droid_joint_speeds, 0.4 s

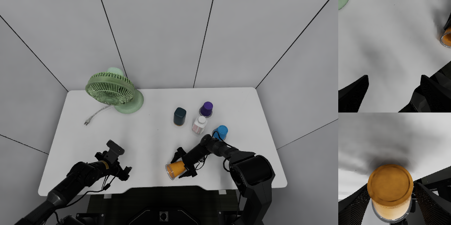R joints 18 118 -55 53 56 42, 228 -74 33, -33 59 -73, -89 -46 4, 71. L joints -28 71 -37 -4 35 12, 235 174 136, 33 -25 -91, -58 -81 1, 87. Camera 79 -19 885, 47 -2 -88, -1 -100 2

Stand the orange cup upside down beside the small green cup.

[0.00, 0.01, 0.01, 0.02, 0.00, -0.02, 0.38, 0.00, 0.00, 0.00, 0.00, 0.00, 0.00, 0.12]
